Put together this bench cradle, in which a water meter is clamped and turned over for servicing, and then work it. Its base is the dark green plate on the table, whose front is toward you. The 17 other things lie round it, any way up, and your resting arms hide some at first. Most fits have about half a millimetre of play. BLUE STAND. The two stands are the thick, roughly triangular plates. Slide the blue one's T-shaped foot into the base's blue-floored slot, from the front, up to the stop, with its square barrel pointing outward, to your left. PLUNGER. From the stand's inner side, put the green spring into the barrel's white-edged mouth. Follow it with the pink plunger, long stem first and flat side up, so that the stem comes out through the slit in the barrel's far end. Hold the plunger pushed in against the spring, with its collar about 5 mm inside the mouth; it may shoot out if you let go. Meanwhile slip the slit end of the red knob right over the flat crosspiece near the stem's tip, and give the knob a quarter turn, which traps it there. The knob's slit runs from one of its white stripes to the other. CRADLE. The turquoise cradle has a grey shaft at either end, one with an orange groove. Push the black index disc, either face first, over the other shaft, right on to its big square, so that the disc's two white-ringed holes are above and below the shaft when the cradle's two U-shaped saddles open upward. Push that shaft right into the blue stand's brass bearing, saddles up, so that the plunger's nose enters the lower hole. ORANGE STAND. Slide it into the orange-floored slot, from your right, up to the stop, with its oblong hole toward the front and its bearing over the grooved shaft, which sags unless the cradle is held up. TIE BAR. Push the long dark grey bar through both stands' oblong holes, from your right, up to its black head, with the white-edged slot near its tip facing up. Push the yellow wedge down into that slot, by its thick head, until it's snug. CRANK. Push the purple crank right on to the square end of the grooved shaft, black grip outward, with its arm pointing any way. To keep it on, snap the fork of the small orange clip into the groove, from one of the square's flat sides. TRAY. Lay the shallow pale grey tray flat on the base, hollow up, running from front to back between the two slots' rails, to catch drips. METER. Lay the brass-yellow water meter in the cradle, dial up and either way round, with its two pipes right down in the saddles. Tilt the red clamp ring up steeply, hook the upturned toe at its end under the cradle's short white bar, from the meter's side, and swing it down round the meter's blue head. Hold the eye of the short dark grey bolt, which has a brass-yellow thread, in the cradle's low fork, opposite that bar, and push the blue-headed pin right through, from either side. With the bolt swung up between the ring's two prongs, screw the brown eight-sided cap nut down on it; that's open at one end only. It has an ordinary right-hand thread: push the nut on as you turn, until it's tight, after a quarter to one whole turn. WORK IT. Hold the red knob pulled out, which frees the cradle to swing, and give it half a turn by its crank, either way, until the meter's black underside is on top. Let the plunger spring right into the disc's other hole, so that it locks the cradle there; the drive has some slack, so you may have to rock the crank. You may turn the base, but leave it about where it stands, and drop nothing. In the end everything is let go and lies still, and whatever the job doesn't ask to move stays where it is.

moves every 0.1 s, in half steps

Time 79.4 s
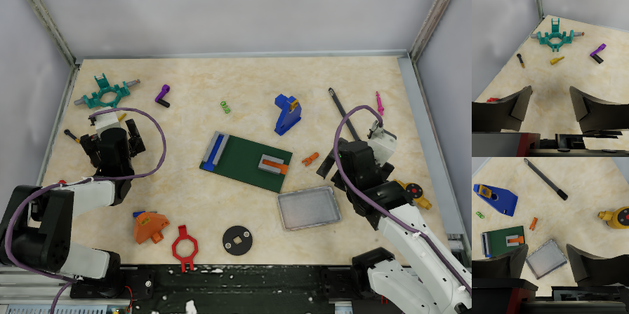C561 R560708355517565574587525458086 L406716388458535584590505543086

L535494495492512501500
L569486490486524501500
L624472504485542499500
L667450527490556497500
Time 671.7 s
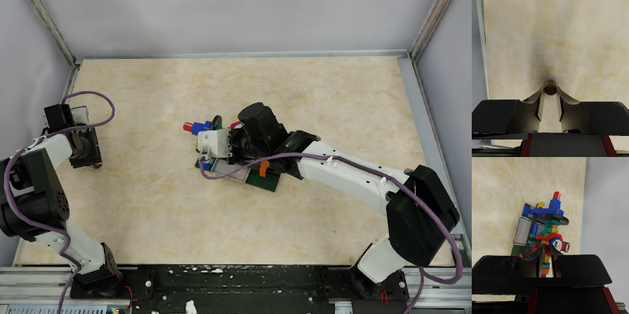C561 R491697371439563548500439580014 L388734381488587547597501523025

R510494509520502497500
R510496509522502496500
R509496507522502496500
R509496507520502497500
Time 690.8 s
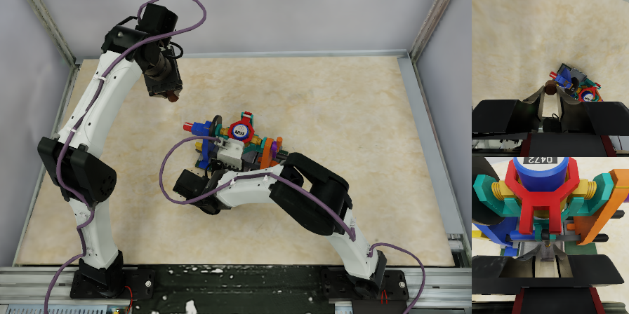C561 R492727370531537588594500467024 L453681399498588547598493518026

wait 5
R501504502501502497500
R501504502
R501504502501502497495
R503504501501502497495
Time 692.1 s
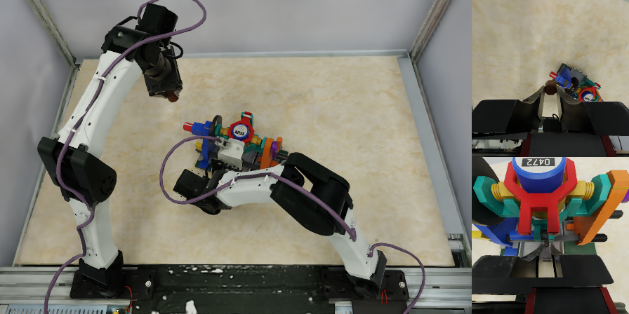C561 R492727370531537587594500467015 L453681399498588547598493518026

R499504503502502499495
R499502503502502499495
R499500503502500499495
R499498503502500499495
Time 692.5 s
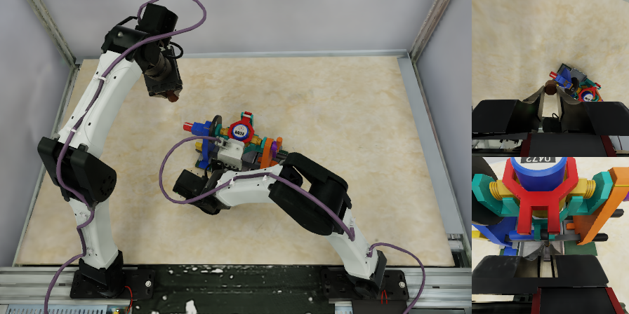C561 R492728370532538587594499466011 L453681399498588547598493518026

R501498502502500499495
R501498502501500497495
R501500502501500497508
hold
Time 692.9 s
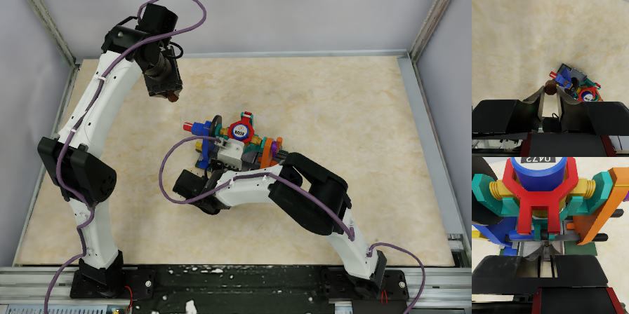C561 R492728370532537587594499466011 L453681399498588547598493518026

hold
hold
hold
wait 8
R501502480481500505500
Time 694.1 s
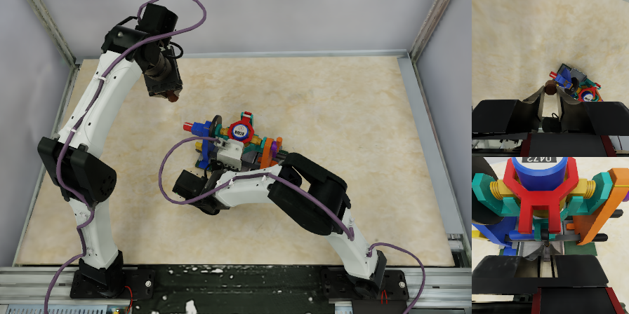C561 R492728370532537587594498466011 L453681399498588547598493518026

R501506459462500508500
R495500448451500512500
R490496440446500516500
R486486437444500522500
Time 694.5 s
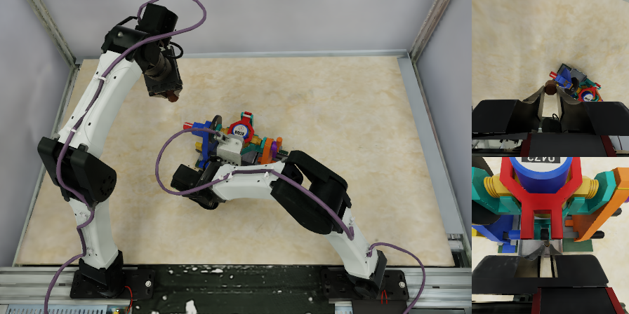C561 R492727368533549581594494466011 L453681399498588547598493518026

R485478435443500524500
R485468435444498526500
R486460437445498525500
R487452445457500523500
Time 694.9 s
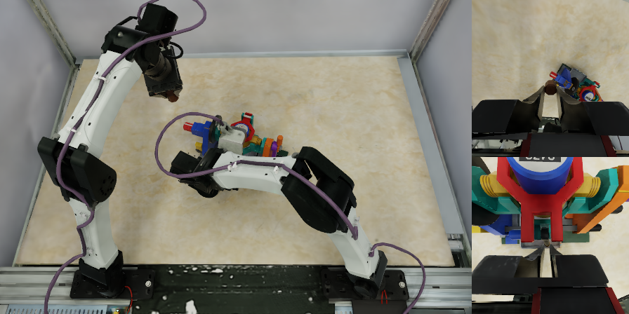C561 R491725364529567569594495466011 L453681399498588547598493518026

R490444452467500519500
R492436456478500515500
R491428461486500514500
R494420468492500514500
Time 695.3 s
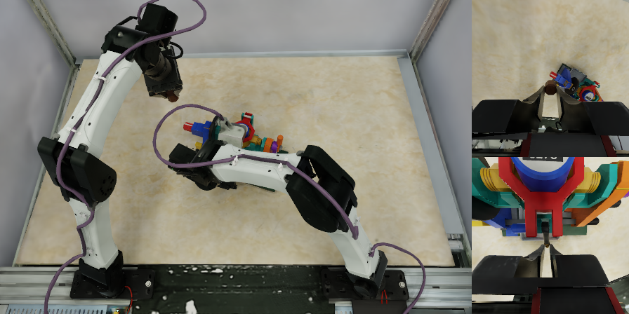C561 R489722361527574561594493467010 L453681399498588547598493518026

R494414474496500512500
R497414482496500512500
R502426482495500510508
R507436484494500507500
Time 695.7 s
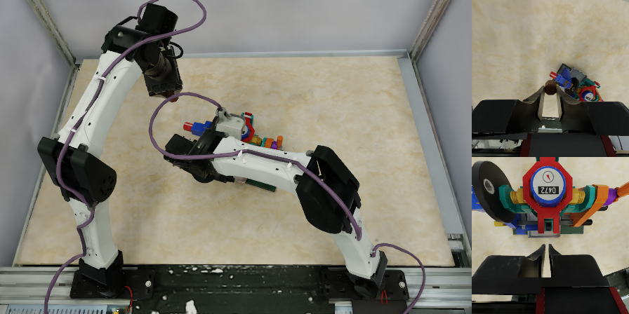C561 R488713362525574562594496467008 L453681399498588547598493518026

R500500500500500500500
R500500500500500500508
R500508496
R503508492
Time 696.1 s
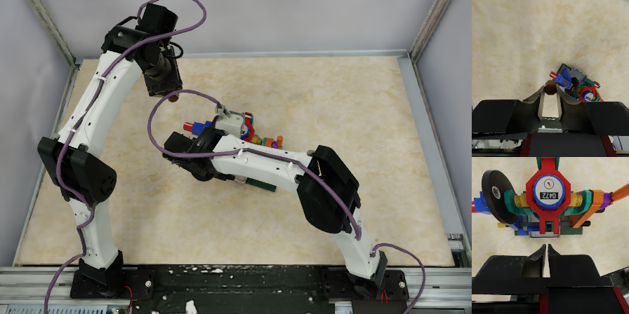C561 R488711363526573563594496466006 L453681399498588547598493518026

R503508490496500500508
R500508489
R500508489
R500506489496498501508
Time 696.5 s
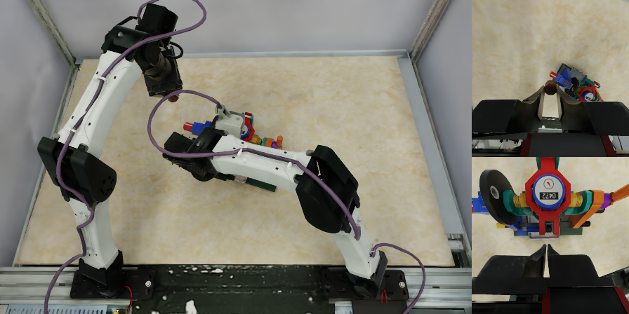C561 R488712363526573563594495466004 L453681399498588547598493518026

R500504489
R500502489
R501504491496500501508
R502502493
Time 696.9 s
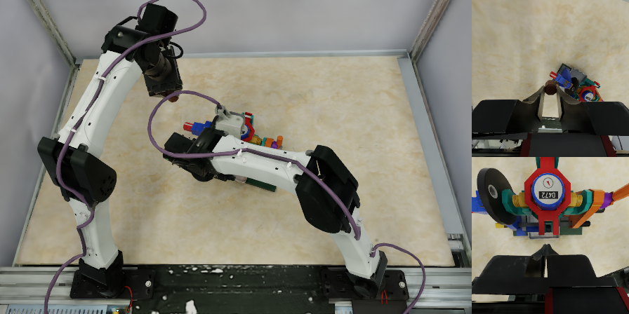C561 R488712363527573563594495466002 L453681399498588547598493518026

R502500493
R502500493496500501508
R500498494
R499496496
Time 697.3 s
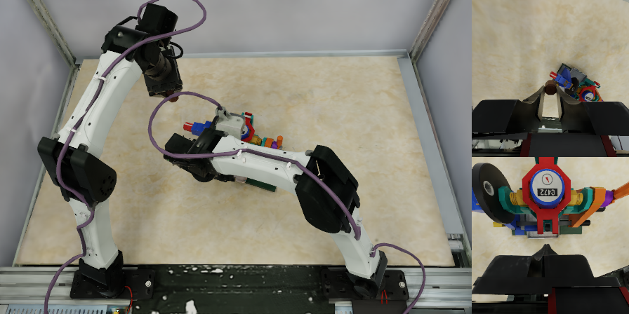C561 R489713362526574562594494466000 L453681399498588547598493518026

R499494498
R500494500
R500494500
R498494501
R498494501
R499494503
R501494502
R499494503
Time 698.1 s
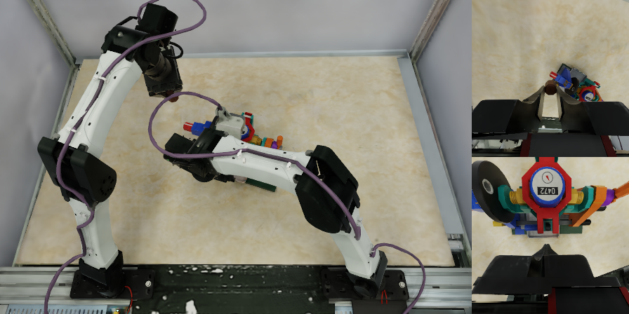C561 R488713362526574561594495467000 L453681399498588547598493518026

R498494501
R498496501
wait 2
R496500519536504499514
R493502537569508497512
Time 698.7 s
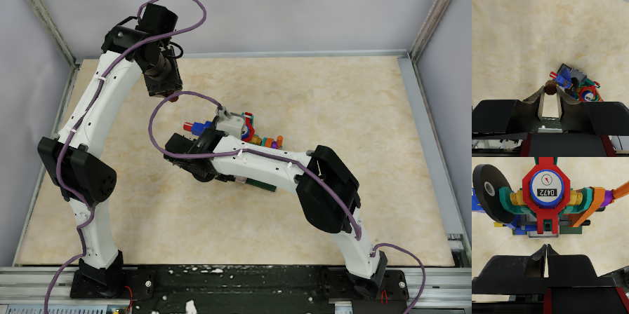C561 R489713362527572564594496466008 L453681399498588547598493518026

R500518532588506489521
R499530524593504485512
R502544512576500481509
R508556505562498476500
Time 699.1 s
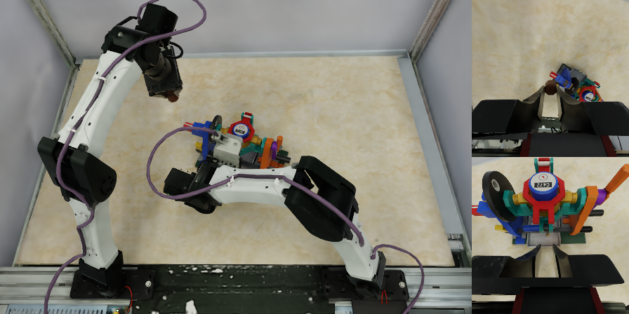C561 R489717363530544585594501466024 L453681399498588547598493518026

R508552505543500479500
R510542503528500483500
R505520507520500490500
R504510505515500494500
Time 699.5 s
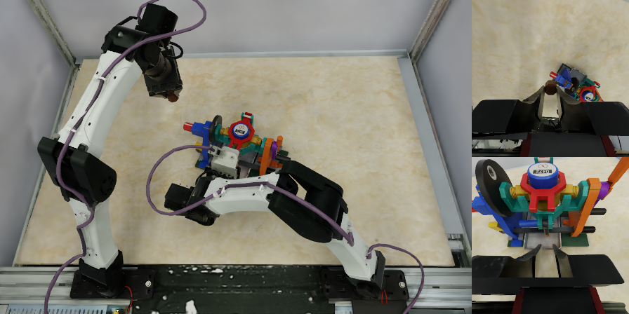C561 R490721363532533589594500466024 L453681399498588547598493518026

R505514502512500491500
R507516502510500492500
R506518500507498491500
R506518498503498492500
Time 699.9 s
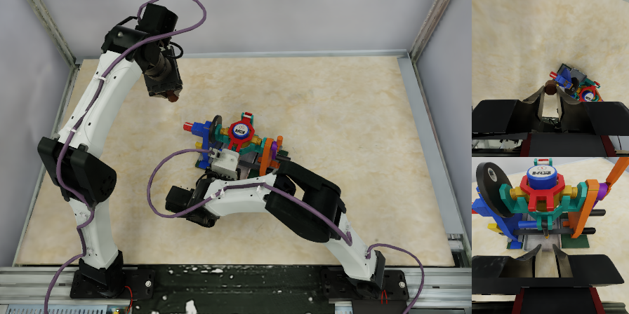C561 R491722363533529590594499466024 L453681399498588547598493518026

R503510497
hold
hold
hold
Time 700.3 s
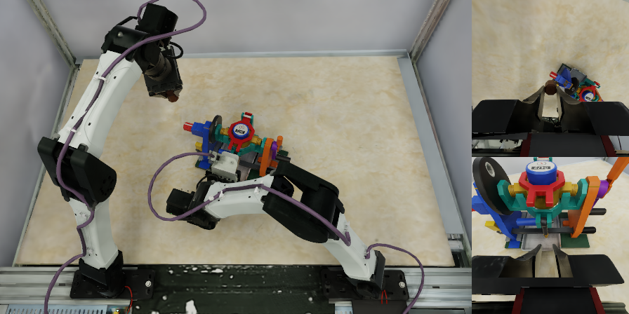C561 R491723363533527590594499466024 L453681399498588547598493518026

hold
R500500504
R498498511
R498498518
R499498520
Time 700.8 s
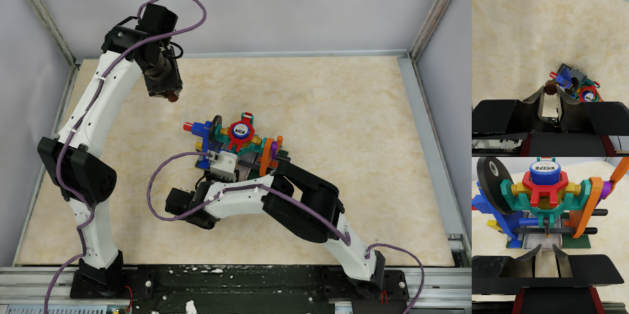C561 R489723364532527591595498468024 L453681399498588547598493518026

R502498523
R508500525
R510500526500502500500
R509498522
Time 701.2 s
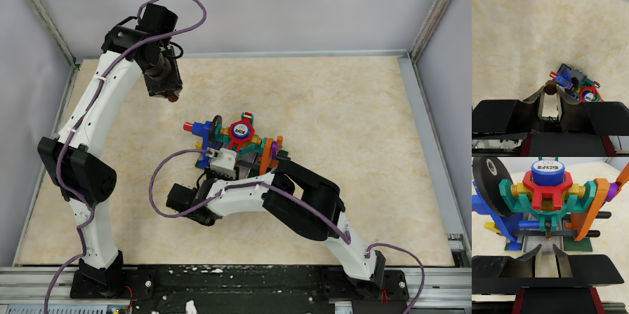C561 R490724366532527591595497468024 L453681399498588547598493518026

R507494519
R506492517
R506492517
R505488519502504506500
